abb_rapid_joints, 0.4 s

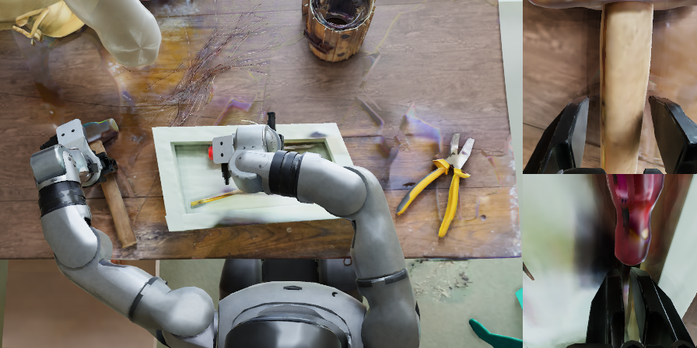R joints -107 -4 87 25 35 77 55, 288 31 61, 13 -14 -98, 99 8 12, 7. L joints -69 77 -67 52 -95 74 -1, 249 375 19, 11 6 -99, 38 -92 -2, 42. Camera 145 -1 858, 12 6 -99, 2 -100 -6
T_ROB_R: MoveAbsJ [-107.2,-4.1,87.2,24.6,34.7,77.2,54.5], vmax, fine, tool0;
T_ROB_R: g_MoveTo 7.4;
T_ROB_L: MoveAbsJ [-68.6,76.8,-66.7,51.8,-95.4,73.6,-0.5], vmax, fine, tool0;
T_ROB_L: g_MoveTo 42.0;

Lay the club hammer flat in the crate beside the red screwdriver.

T_ROB_R: MoveAbsJ [-108.4,-3.7,88.9,25.3,39.4,75.9,51.6], vmax, fine, tool0;
T_ROB_R: g_MoveTo 20.2;
T_ROB_L: MoveAbsJ [-68.3,77.0,-66.7,51.9,-95.5,73.3,-1.4], vmax, fine, tool0;
T_ROB_L: g_MoveTo 0.0;
